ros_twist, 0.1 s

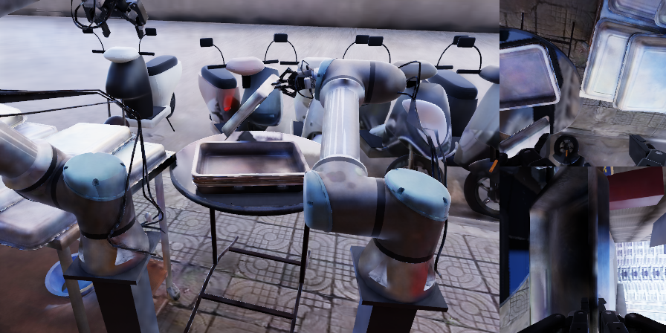R 921 -8 237, 13 96 -25, 8 25 97, 11. L 372 376 514, 48 1 -88, 1 100 2, 88. Camera -578 -60 661, 87 9 -48, 11 -99 0

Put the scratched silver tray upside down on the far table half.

right_twist: {linear: {x: -0.011, y: -0.018, z: -0.058}, angular: {x: 0.00, y: 0.00, z: 0.00}}
right_gripper: {position: 0.000}
left_twist: {linear: {x: 0.000, y: 0.000, z: 0.000}, angular: {x: 0.00, y: 0.00, z: 0.00}}
left_gripper: {position: 0.088}
